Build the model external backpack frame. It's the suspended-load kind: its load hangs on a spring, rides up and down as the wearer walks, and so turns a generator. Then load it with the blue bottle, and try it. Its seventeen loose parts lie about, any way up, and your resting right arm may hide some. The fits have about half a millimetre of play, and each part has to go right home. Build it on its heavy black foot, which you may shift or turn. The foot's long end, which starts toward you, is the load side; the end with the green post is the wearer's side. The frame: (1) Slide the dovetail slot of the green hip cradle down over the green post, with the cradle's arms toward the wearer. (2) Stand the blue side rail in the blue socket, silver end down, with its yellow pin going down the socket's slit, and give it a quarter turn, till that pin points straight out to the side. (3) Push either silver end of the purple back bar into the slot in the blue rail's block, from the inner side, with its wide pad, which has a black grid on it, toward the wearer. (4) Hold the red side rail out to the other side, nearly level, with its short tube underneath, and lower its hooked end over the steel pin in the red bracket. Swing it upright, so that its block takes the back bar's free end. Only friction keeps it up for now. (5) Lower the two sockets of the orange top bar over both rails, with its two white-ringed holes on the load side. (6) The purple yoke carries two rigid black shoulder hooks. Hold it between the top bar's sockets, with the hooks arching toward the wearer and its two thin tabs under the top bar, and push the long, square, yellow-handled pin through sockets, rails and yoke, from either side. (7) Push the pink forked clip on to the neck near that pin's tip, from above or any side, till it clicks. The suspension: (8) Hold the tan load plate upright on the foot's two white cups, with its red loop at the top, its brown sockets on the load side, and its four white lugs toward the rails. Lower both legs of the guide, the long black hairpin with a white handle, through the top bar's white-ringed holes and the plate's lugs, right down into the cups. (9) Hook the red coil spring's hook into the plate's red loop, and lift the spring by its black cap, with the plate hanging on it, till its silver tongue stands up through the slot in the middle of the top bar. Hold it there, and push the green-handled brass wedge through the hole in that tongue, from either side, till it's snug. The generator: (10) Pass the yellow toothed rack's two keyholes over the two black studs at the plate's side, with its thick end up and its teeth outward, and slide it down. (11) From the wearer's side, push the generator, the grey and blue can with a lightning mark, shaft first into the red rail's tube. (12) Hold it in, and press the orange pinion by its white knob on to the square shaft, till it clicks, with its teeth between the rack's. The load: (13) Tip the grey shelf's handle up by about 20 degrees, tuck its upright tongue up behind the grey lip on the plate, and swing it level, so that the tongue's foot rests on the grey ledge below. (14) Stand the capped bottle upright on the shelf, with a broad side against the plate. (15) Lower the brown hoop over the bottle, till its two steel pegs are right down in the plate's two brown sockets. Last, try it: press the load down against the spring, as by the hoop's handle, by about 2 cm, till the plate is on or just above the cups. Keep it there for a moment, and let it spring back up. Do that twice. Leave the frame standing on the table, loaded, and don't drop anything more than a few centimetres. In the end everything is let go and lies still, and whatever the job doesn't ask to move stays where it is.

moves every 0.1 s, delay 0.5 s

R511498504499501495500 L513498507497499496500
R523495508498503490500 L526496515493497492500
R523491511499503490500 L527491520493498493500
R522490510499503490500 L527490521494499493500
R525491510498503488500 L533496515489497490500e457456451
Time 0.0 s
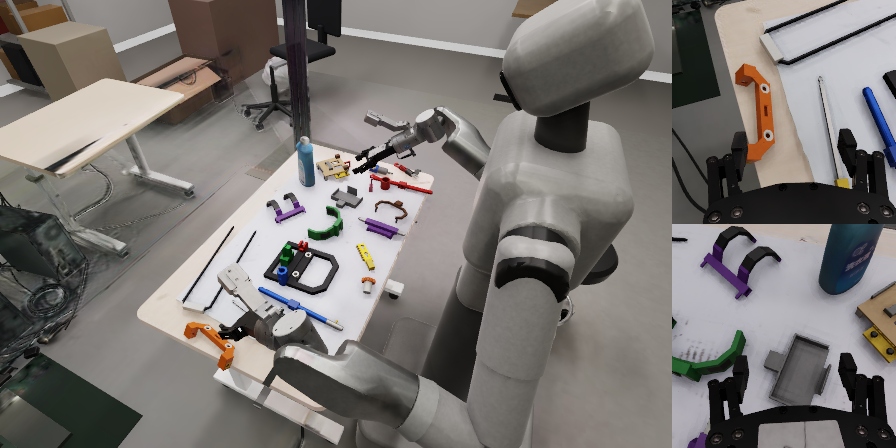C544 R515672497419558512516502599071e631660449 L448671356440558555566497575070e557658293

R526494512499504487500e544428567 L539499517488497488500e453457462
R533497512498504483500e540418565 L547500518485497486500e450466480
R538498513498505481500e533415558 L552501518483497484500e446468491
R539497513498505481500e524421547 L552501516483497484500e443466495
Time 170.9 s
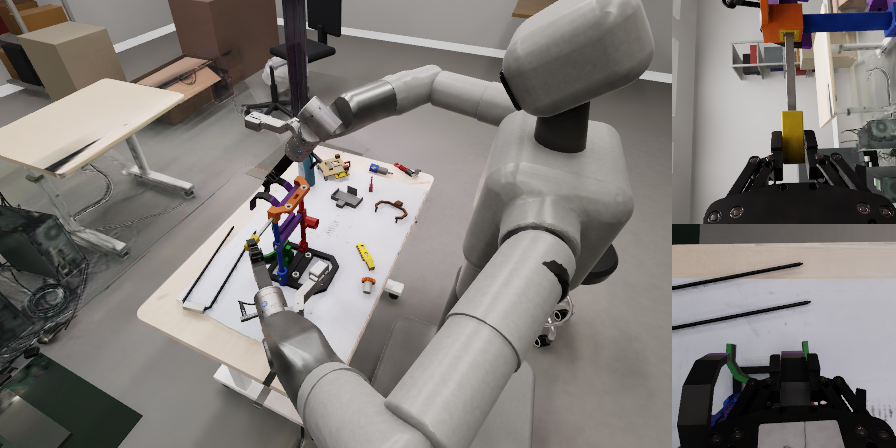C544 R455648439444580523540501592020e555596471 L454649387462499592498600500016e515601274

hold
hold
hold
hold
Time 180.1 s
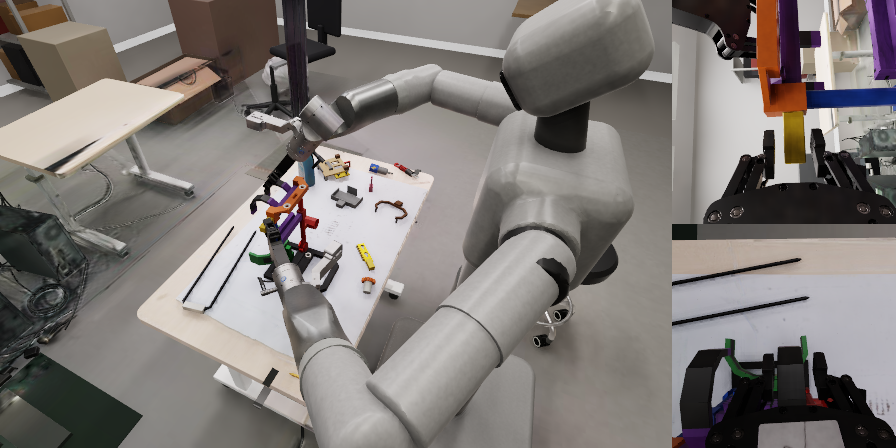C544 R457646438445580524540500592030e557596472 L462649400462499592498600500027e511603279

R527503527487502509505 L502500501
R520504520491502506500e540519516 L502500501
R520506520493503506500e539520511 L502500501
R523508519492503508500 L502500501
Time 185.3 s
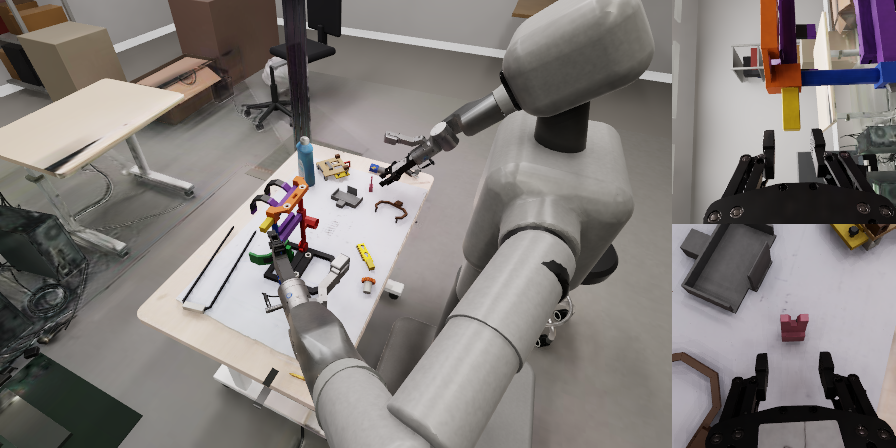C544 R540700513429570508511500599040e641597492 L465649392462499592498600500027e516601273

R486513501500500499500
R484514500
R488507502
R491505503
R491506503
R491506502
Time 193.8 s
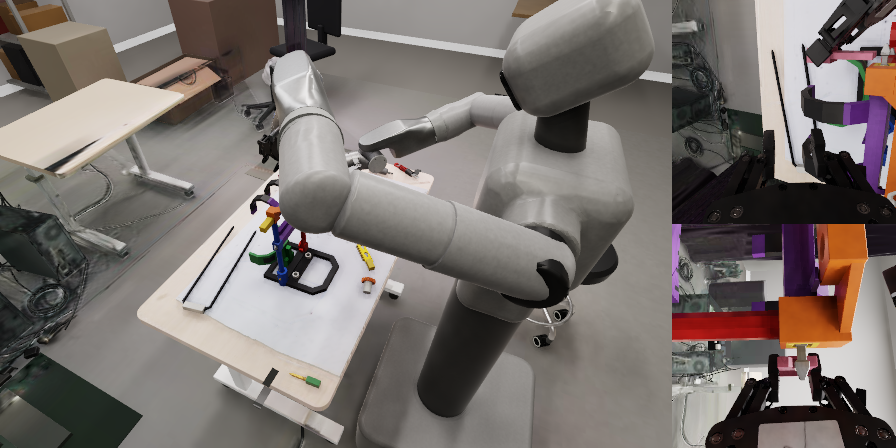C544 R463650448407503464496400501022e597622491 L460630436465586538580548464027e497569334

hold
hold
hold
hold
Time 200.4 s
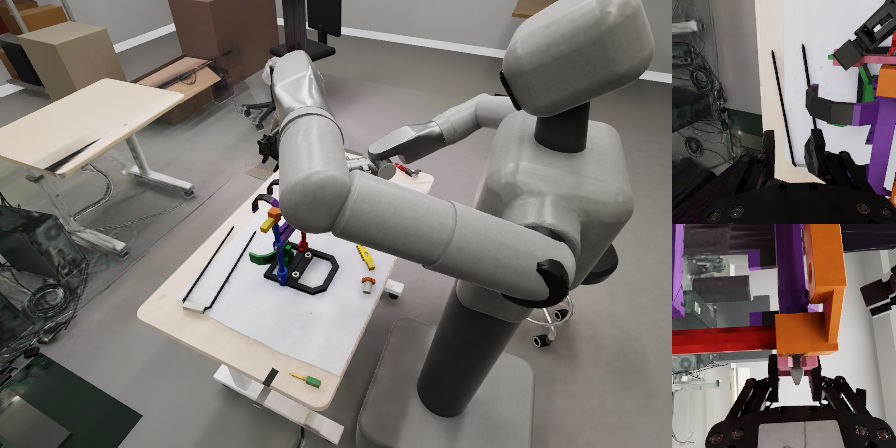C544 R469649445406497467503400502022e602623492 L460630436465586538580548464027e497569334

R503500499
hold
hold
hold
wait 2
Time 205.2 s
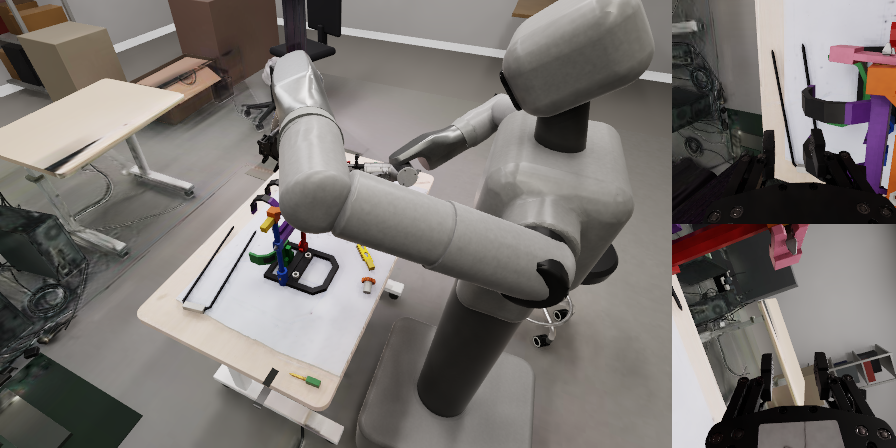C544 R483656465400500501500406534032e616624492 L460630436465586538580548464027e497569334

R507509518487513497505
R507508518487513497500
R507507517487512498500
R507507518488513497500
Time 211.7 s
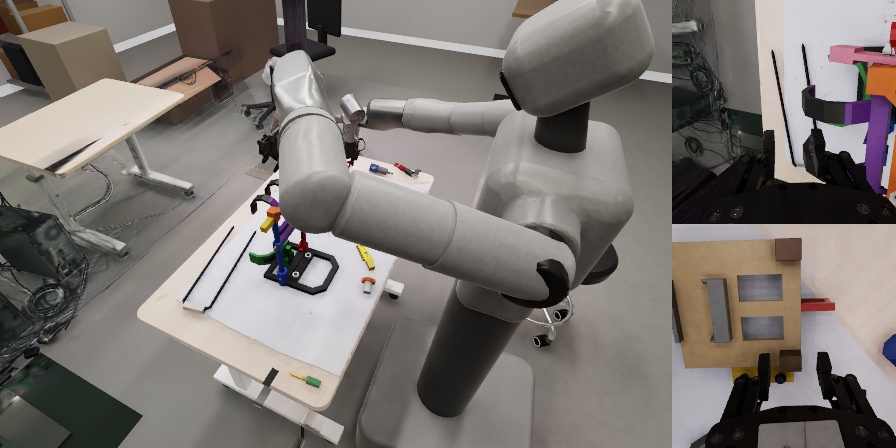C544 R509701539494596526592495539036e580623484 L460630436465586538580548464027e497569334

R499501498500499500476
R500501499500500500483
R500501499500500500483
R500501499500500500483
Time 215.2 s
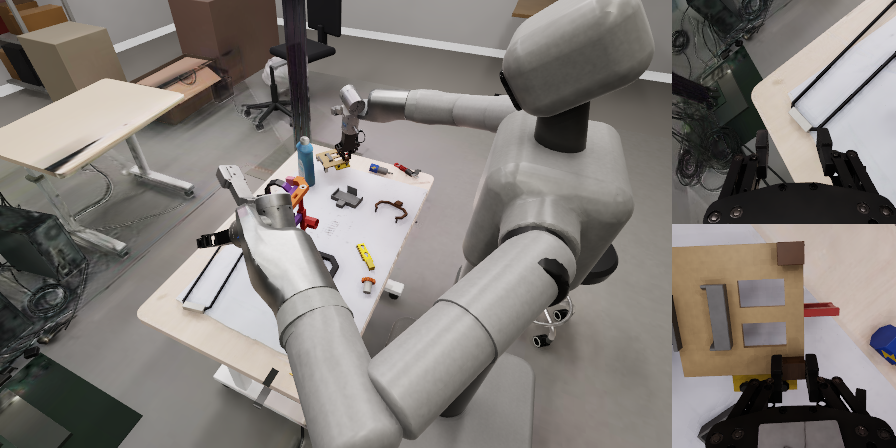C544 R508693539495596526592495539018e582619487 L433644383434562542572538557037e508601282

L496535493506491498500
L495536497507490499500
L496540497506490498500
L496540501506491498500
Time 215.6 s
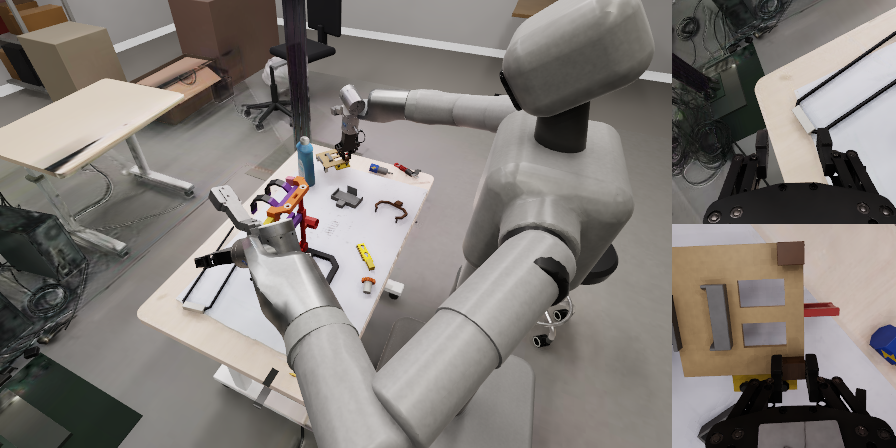C544 R509693539495596526592495539018e582619487 L431654378428557539563531571037e510605280

Re502496502 L494539503506491499500
Re502496503 L494540504506491498500
R501499502 L496527503504495499500e501521512
L495526505504495499500e502522514
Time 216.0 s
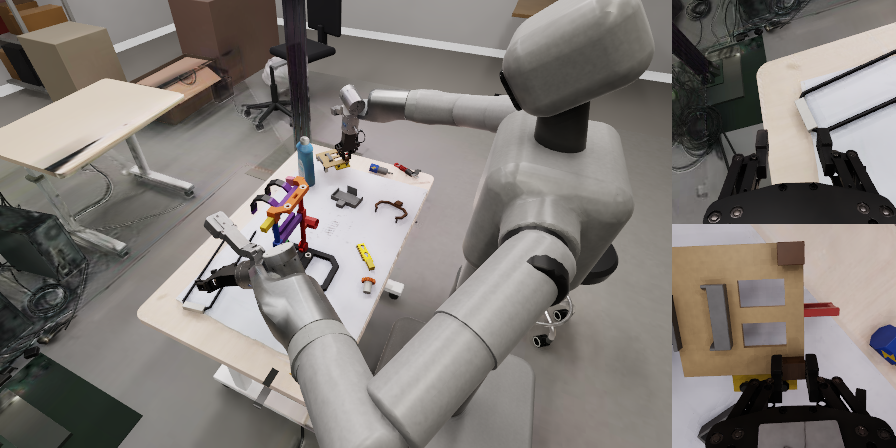C544 R509693539495596526592495539018e582619487 L428667375423554534552522582037e510611282

L491530507505492499500
L492534509505492499500
L494524506504495499500
L494519505503496499500
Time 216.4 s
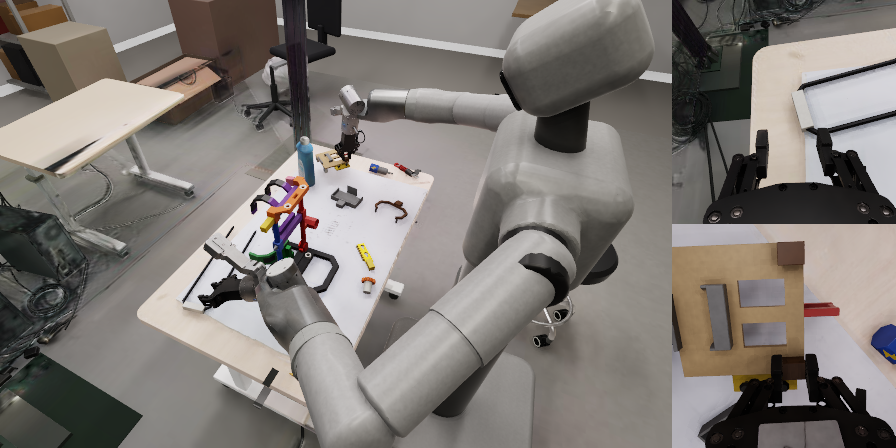C544 R508693539495596527592494539018e582618487 L425680376420552530542514590037e508619289

L492517505503496500500
L495517507502497500500
L496514505502497499500
L496510504502497499500
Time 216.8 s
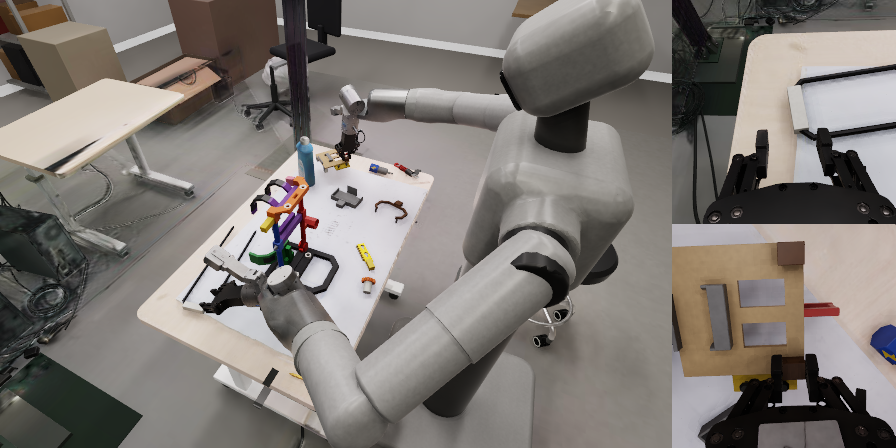C544 R508693539495596527592494539018e582618487 L422691379417550526534507594037e508627296

L496508502
L497507502501499500500
L498507502501498500500e504508506
L498507502e504509506
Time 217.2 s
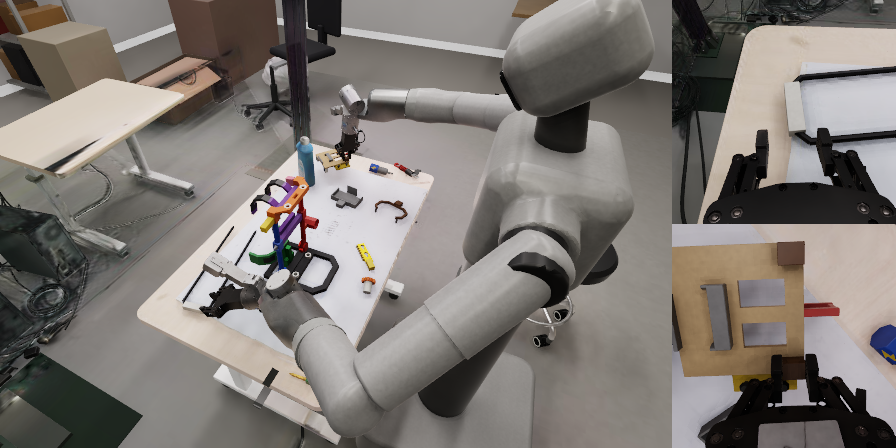C544 R508693539495596527592495539018e582618487 L419698381416550523529504596037e508631302

L499508502501498500500
L498506501
L500503501
hold
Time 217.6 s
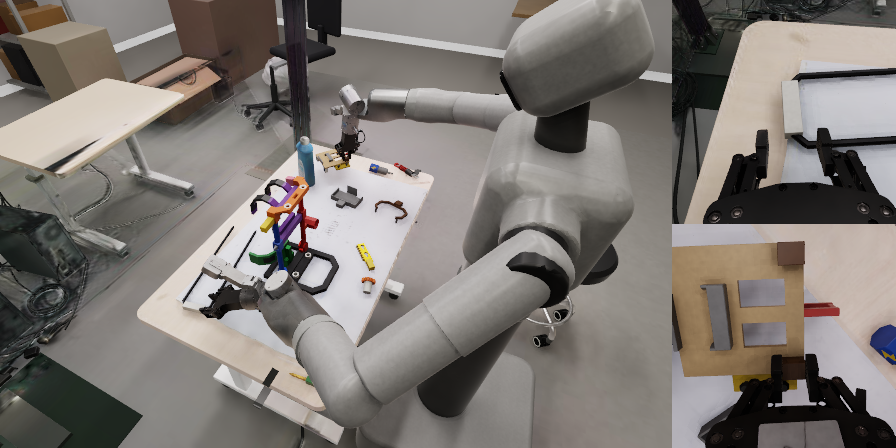C544 R508693539495596527592495539018e582618487 L418701383416549522526502596037e508633305

hold
hold
L491505502
L483509504
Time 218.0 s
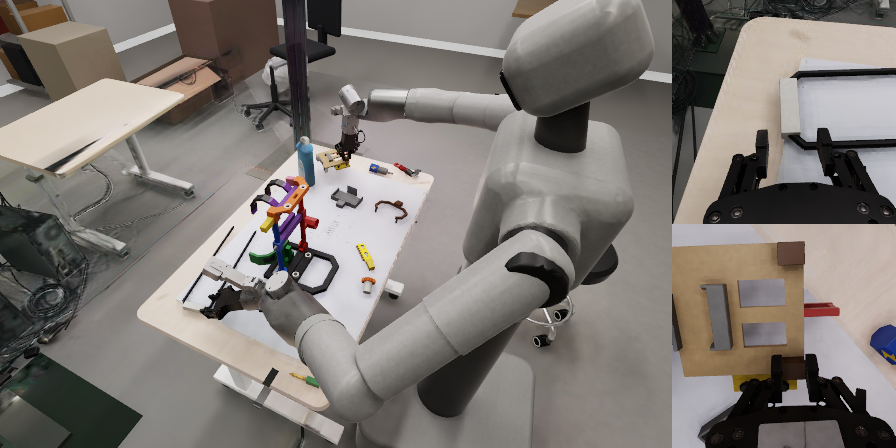C544 R508693539495596527592495539018e582618487 L417703384415549521525501597037e509636308

L482509504
L488504503
L490504502
L490504502
L491503502
L493502502
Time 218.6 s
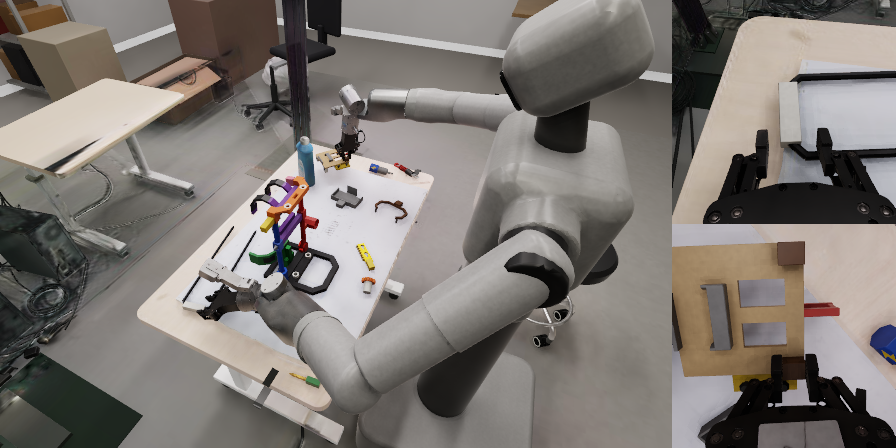C544 R508693539495596527592495539018e582618487 L414706385416549521525501597037e509637311

L493502502
L493502501
L493502502
L493502502
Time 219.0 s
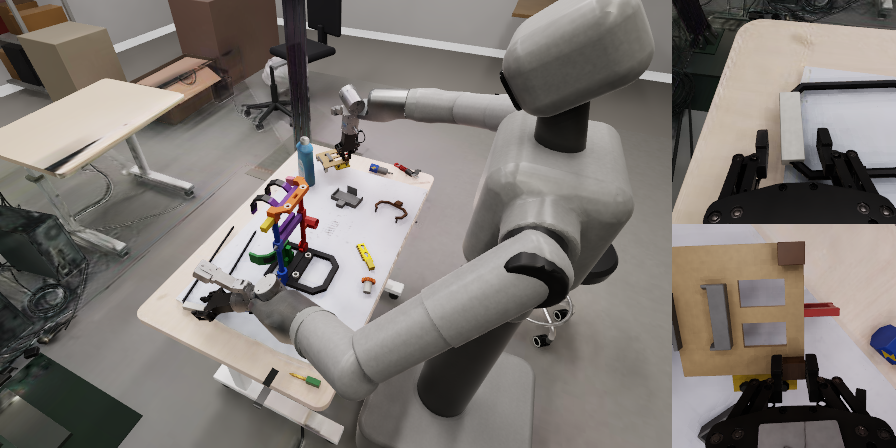C544 R508693539495596527592495539018e582618487 L410708385416549521525501597037e508637316

L496500501500500501463
L498499500500500501463
L499499500500500500475
L500500500500500500483
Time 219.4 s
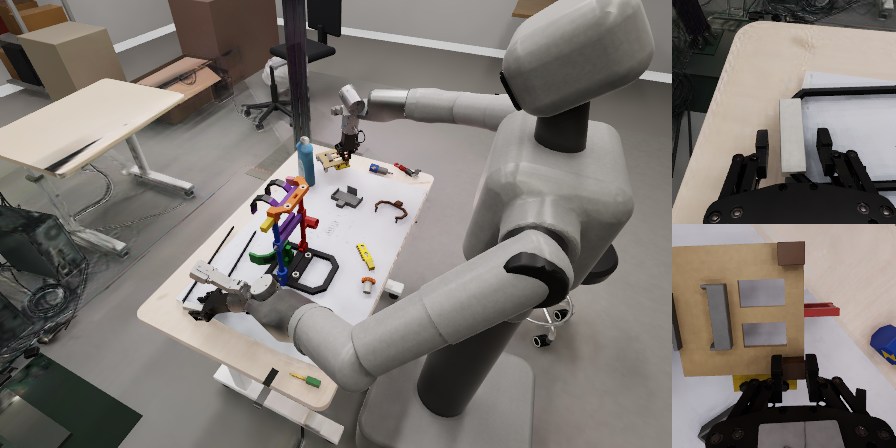C544 R508693539495596527592495539018e582618487 L407710386416549521525501597037e508638319

L500500500500500500483
L500500500500500500483
hold
hold
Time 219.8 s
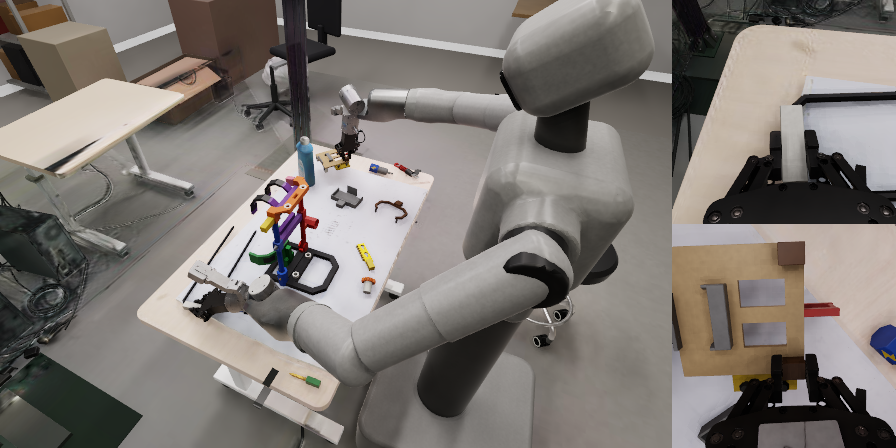C544 R508693539495596527592495539018e583618488 L406710386415549521524501597018e508638320

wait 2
R506486485502493503490 L500485500
R512472470504486505490 L499471500
R516466465505482506490 L495455505501503504490
R514468466505482506490 L493448510502505506490
R512469468505482506490 L493445514501507509490
R509470469505482506490 L492443517501509512490
R508471471506482506490 L494445519501510514490e499494488
R507471472506482506490 L495447519501511514490e500496489
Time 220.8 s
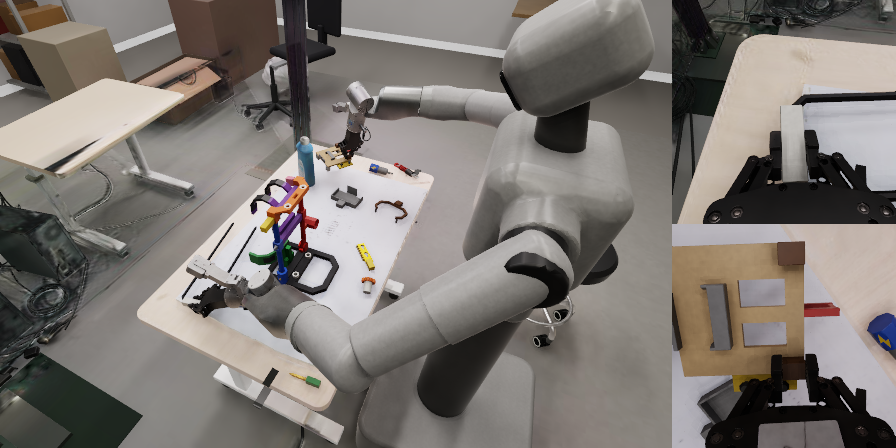C544 R511685532486595529587498549018e595617492 L406703387415548521525502597018e507635317

R505477476504485504490 L499457516501510511490
R503481480504488504490 L499462512500508510490
R502483482504489504490 L499462513500507510490
R502491489502493502490 L500477508500504506490
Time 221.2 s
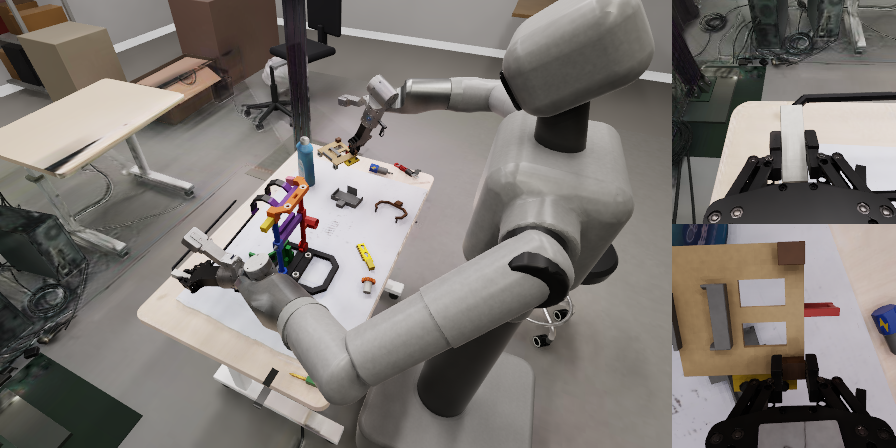C544 R515673519470591529572501570018e613613496 L404681393412536532535505593018e504630311

R502491490502493502490 L501477507500505506490
R501488486503490503490 L502471510500507508490
R501485483503489504490 L501462513500507509490
R501492489502493502490 L500476508500504506490
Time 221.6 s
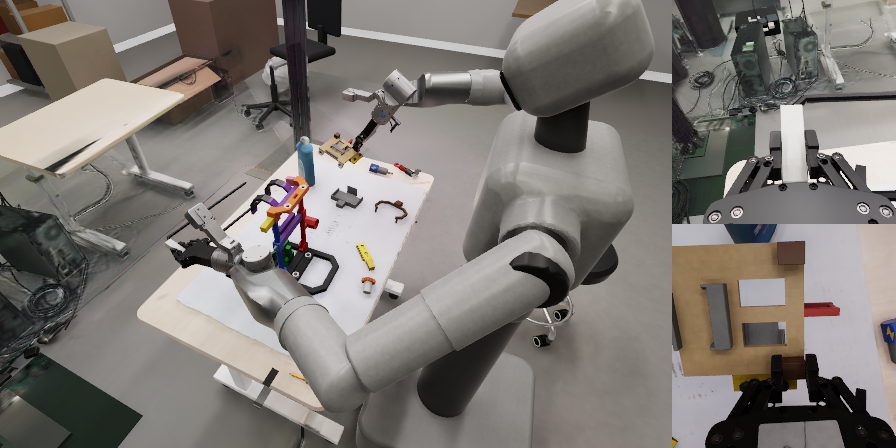C544 R516663510458586528556501583018e622608496 L403664400413521544547511588018e504628307

R501492489502493502490 L502477508500504506490e500499498
R500489484503490503490 L504472510499506507490e500499497
R501487483504489504490 L505464511499506508490
R501493489502494502490 L502476506500503506490
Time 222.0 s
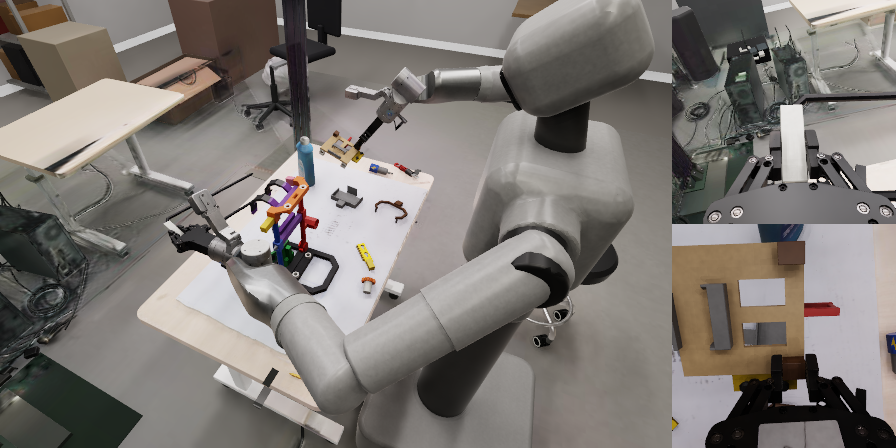C544 R516658504450583524545500590018e627605496 L404654404415513551552516584018e503625306

R501494489502494502490 L503475507500504506490
R499491484503490503490 L506470510498506508490
R500489481503488504490 L506462511498507509490
R500494489502493502490 L503476507499504505490
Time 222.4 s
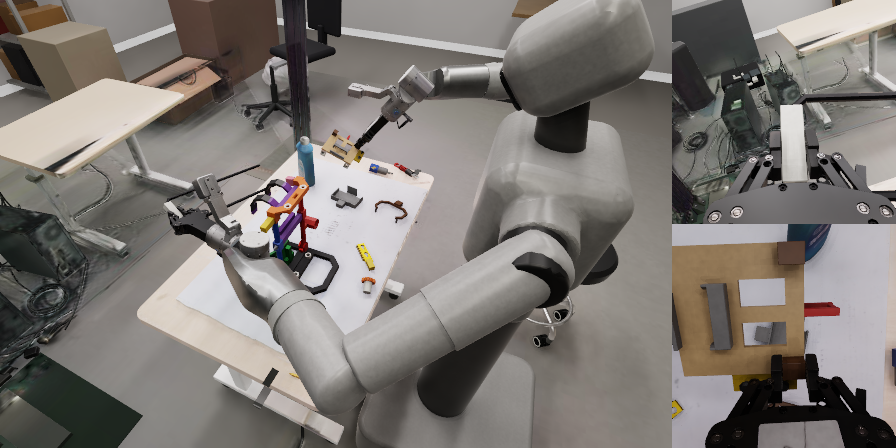C544 R516654499444580521533499594018e631602496 L406643409418505557557523579018e502624305

R500495489502494502490 L505477506499504506490
R499493484503491503490 L509471509498505508490
R499491480503489504490 L510463510499506509490
R500495488502493502490 L505476506499504506490e500499499
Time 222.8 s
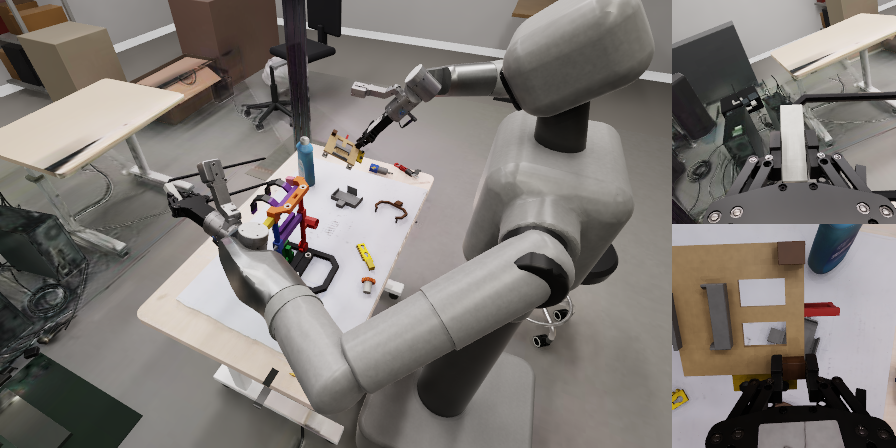C544 R516650493438577516521497598018e634600495 L408632413423499563560530574018e501621305

R500496488502493502490 L506477505499504506490e501499498
R499494483503491503490 L510473507498505507490
R499493479503489504490 L513464509498506509490
R500497486502493502490 L507475504499503506490
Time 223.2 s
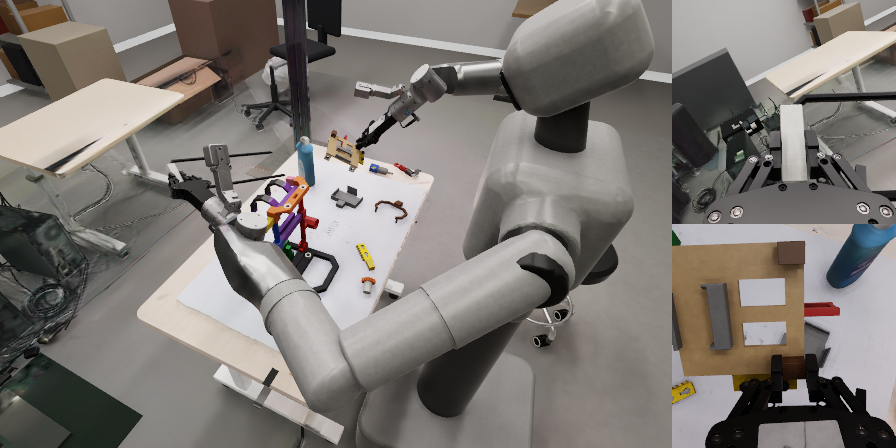C544 R516647487433574511509494599018e637598494 L411622417428493569562537569018e500618304

R500498487502494502490 L508477504498504506490
R498497482503491503490 L513472506497505508490
R498496477503488503490 L515463506498506509490
R499498486502493502490 L509477504499504506490
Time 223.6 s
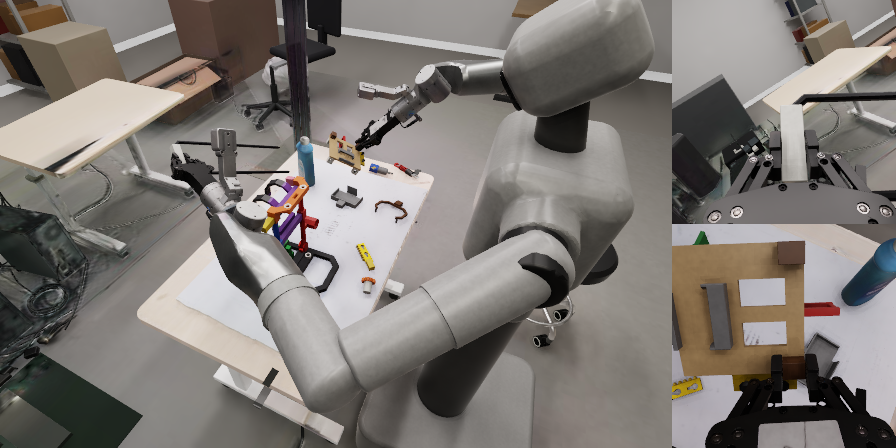C544 R515644480429570504497490599018e639596493 L414612420434488574563545563018e500616303

R499499486502494502490 L509478502498503506490e500498497
R498498481503491503490 L515473504496504508490
R498498476503488504490 L518464504497505510490
R499499485502493503490 L511476501499503506490
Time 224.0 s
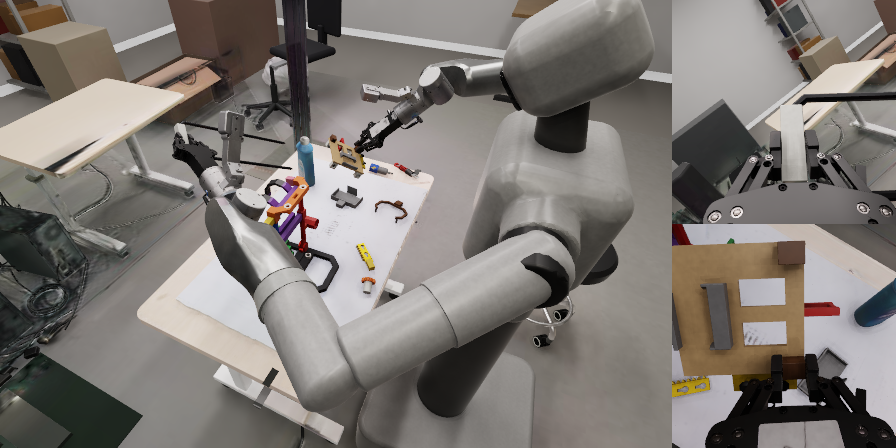C544 R514643474426567498485486598018e640595493 L419601423441484579562553557018e499612302

R499501485501493502490 L512477500499503506490
R497500481503490503490 L518474502496505508490
R497500476503489503490 L521466503496506511490
R498500483501493502490 L512478500498503507490
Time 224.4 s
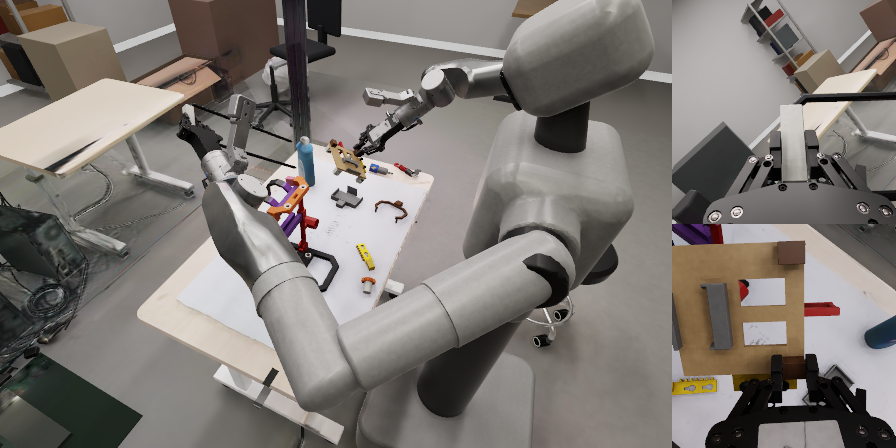C544 R513641467424564491474481595018e640595493 L425592425448482583560562551018e499610301

R497500483501493502490 L514480499498503506490
R496501478503490504490 L520477500496504509490
R495501474503488504490 L523470500496505511490
R495503473502487503490 L525471499495505511490
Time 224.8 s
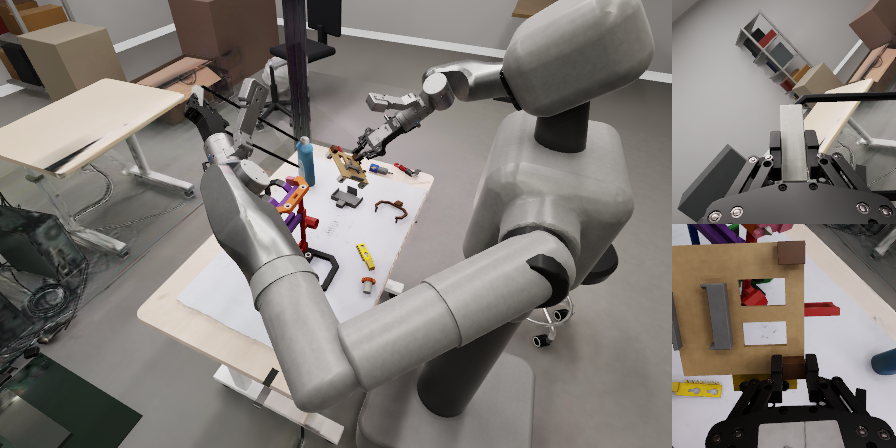C544 R513641460422561484463476590018e640596493 L431582426455481587556570544018e499606299

R493502473502487504490 L527472497494505511490e502493494
R493503478502489504490 L524474497495504510490e502495495
R492504476503489504490 L524476496496504511490
R491505474504487504490 L528479495494505512490
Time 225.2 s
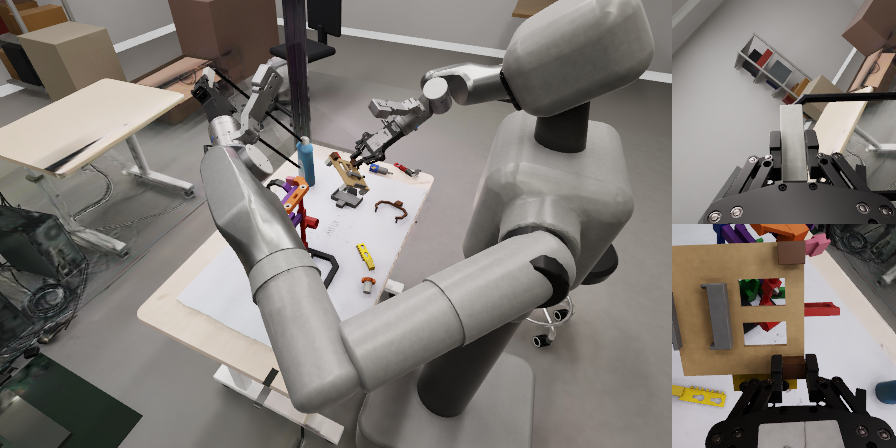C544 R511641453422558476453471584018e638598494 L438574427463481591550578537018e499602297

R493503478502489504490 L524481495496504510490
R489504479502488504490 L525483494495503511490
R486506475504485505490e475524500 L530487494493504514490
R490504482502490504490e482519499 L521489495496503510490
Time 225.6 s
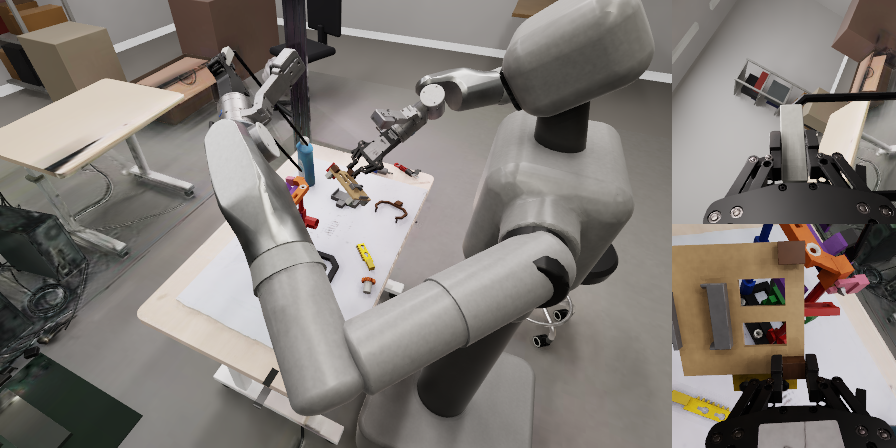C544 R509641443424555465441465573018e633602495 L449565427472484595540588527018e500599295

R490504484501492503490 L518495494496502509490
R488506484503490503490 L520499494494502510490
R487505482502489504490 L521498495494503510490
R492502491501494502490 L516502496496502508490
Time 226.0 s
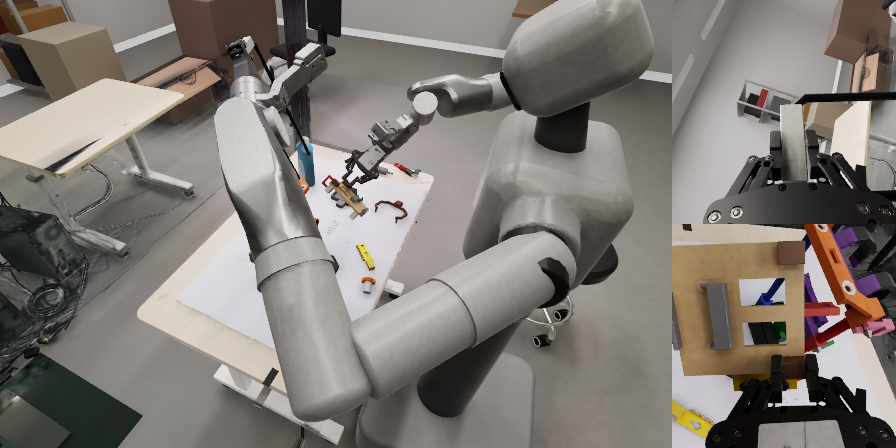C544 R505643434428553454431457558018e626607496 L460559426481489597527595516018e501595292

R497501497 L511504496497501506490e503503495
L509505497497501505490
L507503497498501504490
L506503497498500503490
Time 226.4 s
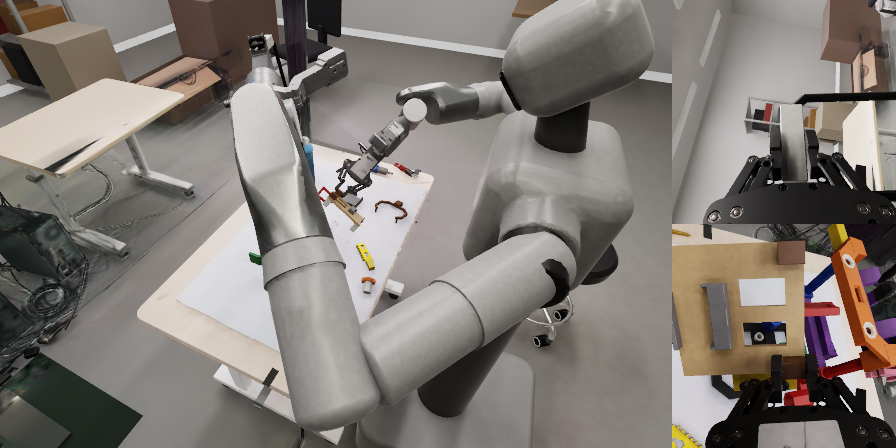C544 R501645427433551446426451546018e618613496 L468558424486494599514599508018e502593289

L506503498498500503490
L505502498499500503490
L505502498499500503490
L504502498499500503490
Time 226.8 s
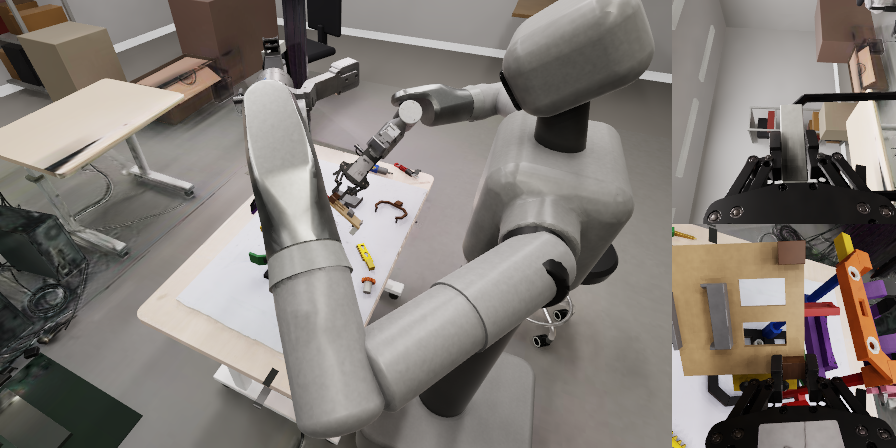C544 R500646425435551444425451543018e616615495 L473559423488498599506600503018e503593288

L502501499
hold
hold
hold
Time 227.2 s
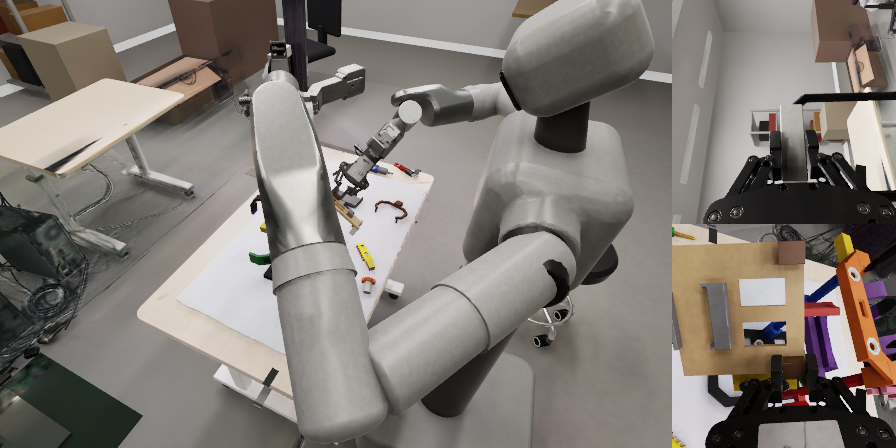C544 R500646425435551444425451543018e615615495 L476561423489500599502600500018e504593287

hold
hold
L499502500499502499490
L499505500499503499490
L497503501
L499502501
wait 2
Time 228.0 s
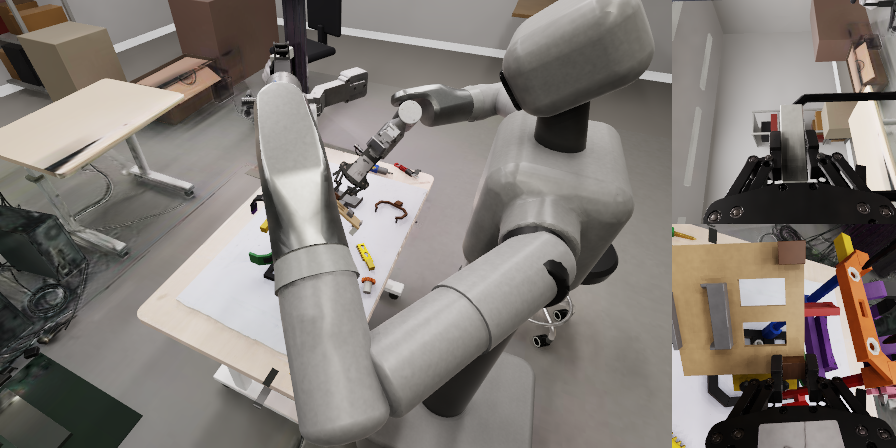C544 R500646425435551444425451543018e615615495 L477561422490501599500600499018e504592286

L499501502
L499501503
L500501502
hold
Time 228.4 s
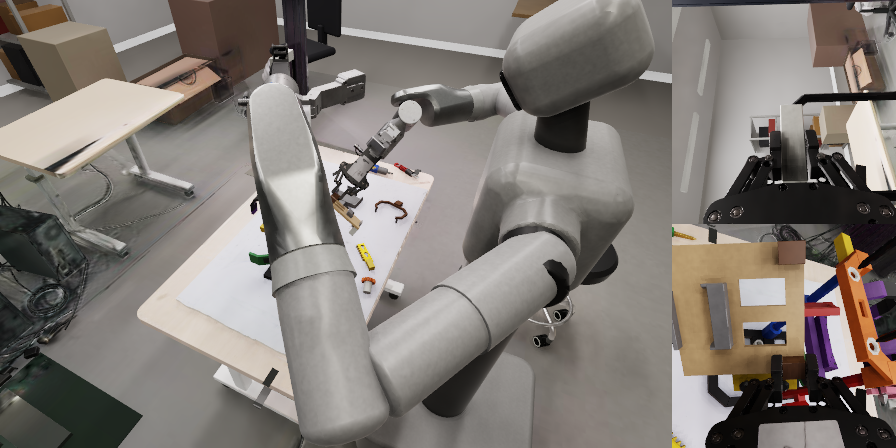C544 R500646425435551444425450543018e615615495 L476562422492501600500600499018e504593286

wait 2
L499503501
L499506501
L500508500
L501507500
L500507499
L500507500
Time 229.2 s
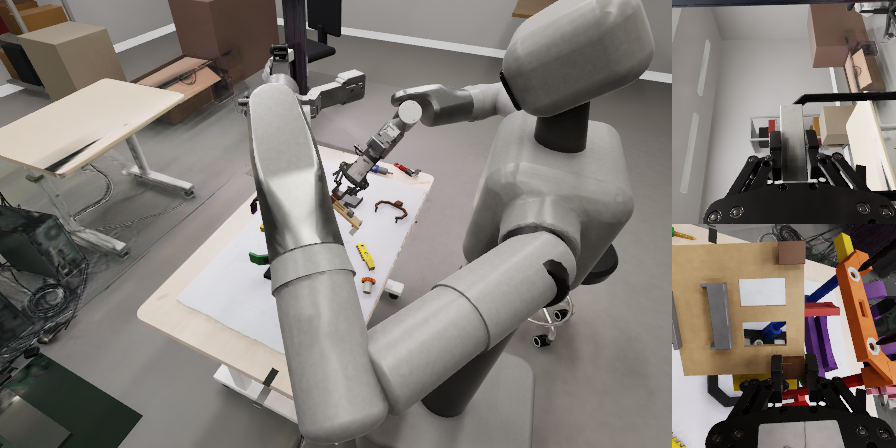C544 R500646425435551444425450543018e615615495 L476563423492501600500600499018e504593287

L500505500
L500502500
hold
hold
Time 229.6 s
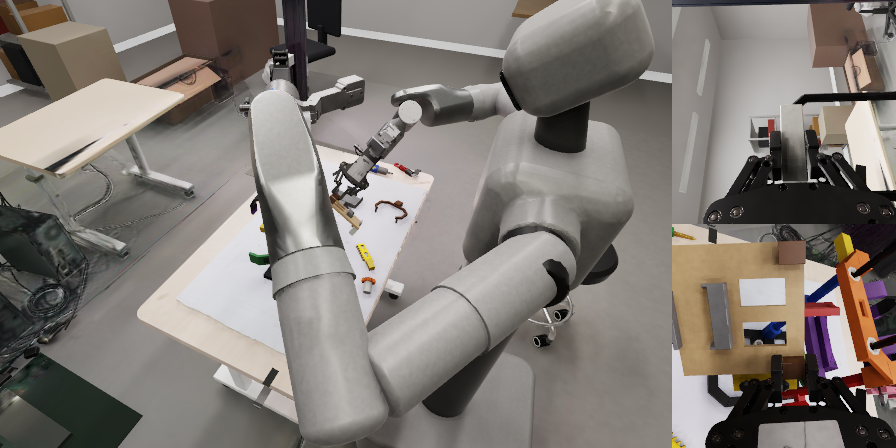C544 R500646425435551444425450543018e615615495 L476565423492501600500600499018e504593286

hold
hold
R497509500504504505490
R494518500509507509490
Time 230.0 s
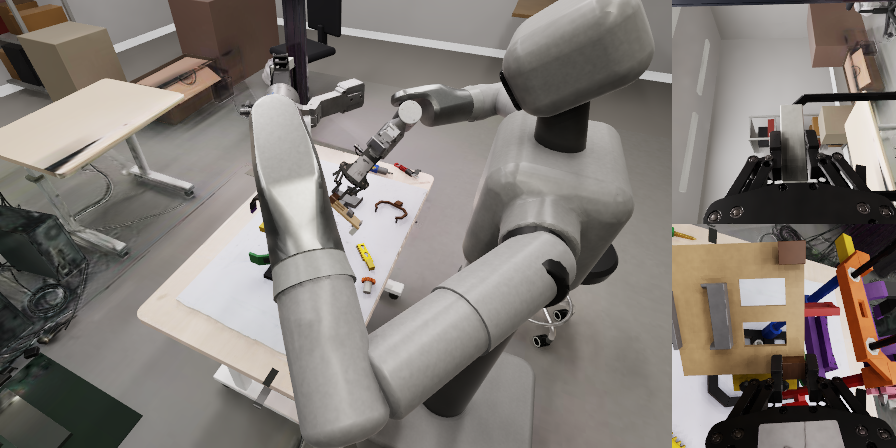C544 R500646425435551444425450543018e615615495 L476566423492501600500600499018e504594286

R499524495511506509490
R498522495511506510490
R499522494510506510490
R498523494510506509490
R498523494510506509490
R498523494510507509490
R498524494510507509490
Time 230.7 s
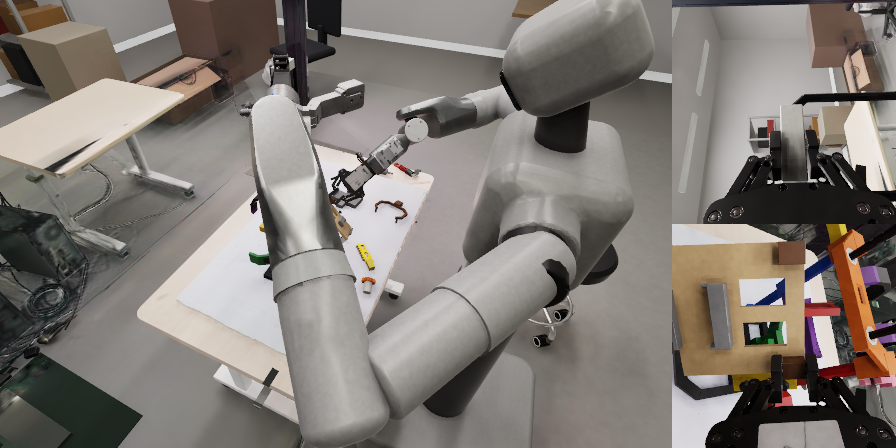C544 R496652427422548459437435542018e616618494 L476567423492501600501600499018e504594286

R497524494510506509490
R497525496511507509490
R497525496511507509490
R497525495510507509490
